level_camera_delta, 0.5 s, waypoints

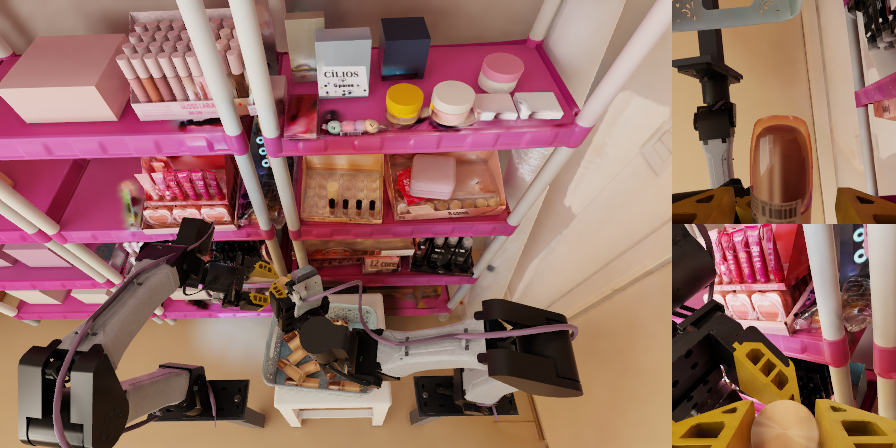R -116 642 280, -56 11 82, 82 22 53, 27. L -152 687 290, 88 47 -1, 7 -11 99, 43. Camera 742, -2 84 55, 100 2 0

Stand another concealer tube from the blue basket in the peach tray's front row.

R589464566526488465487 L490514494518534515492
